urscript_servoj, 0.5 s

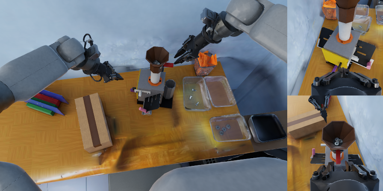R joints 75 49 -114 80 76 -23 -62, 565 -159 345, 12 49 -86, 97 -23 1, 31. L joints 119 61 -67 -80 -83 12 45, 564 72 241, 9 -57 -82, -99 -16 0, 0. Camera 103 34 990, 44 -6 -90, -13 -99 0
servoj([1.3048, 0.8626, -1.9946, 1.3901, 1.3316, -0.4020, -1.0751]) # right
rq_move(166) # right
servoj([2.0734, 1.0693, -1.1607, -1.3954, -1.4513, 0.2057, 0.7906]) # left
rq_move(255) # left

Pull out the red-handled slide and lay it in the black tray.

servoj([1.2440, 0.8803, -1.9817, 1.4197, 1.3581, -0.3989, -0.9877]) # right
rq_move(164) # right
